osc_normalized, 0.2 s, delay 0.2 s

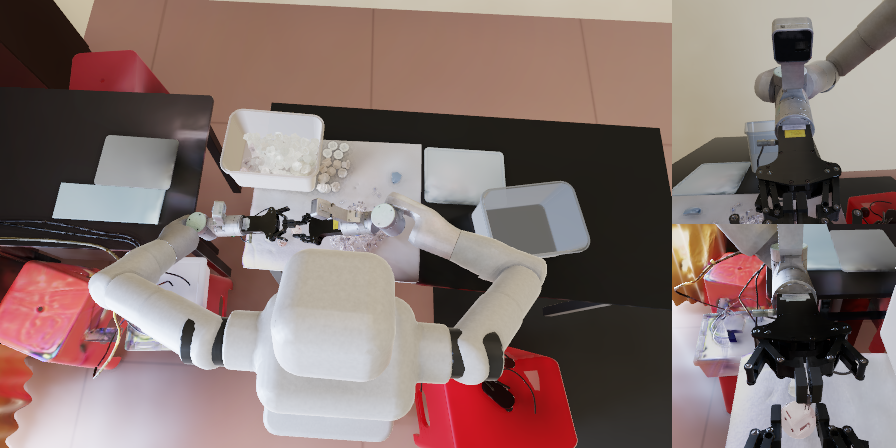R 305 109 135, 1 88 -47, 100 -1 0, 28. L 312 130 163, 1 -97 25, -100 -1 -1, 2. Camera -20 12 1219, 30 0 -95, 5 -100 2

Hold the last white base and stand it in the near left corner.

[0.000, 0.000, 0.000, 0.000, 0.000, 0.000, 0.66, -0.001, -0.012, -0.005, 0.097, -0.006, 0.007, 1.00]
